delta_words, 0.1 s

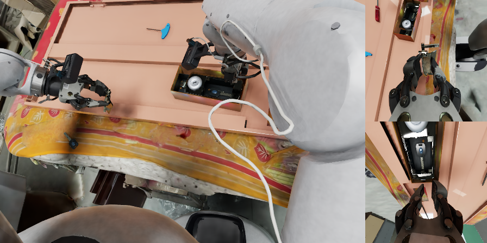R -33 605 350, -7 100 3, 35 -1 94, 19. L -385 535 299, 76 64 -9, -11 0 -99, 22. Camera 732, -27 90 35, 96 29 0

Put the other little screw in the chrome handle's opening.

R right 67 up 1 near 5 cw 1 open 2 L right 0 tipaway 0 close 22
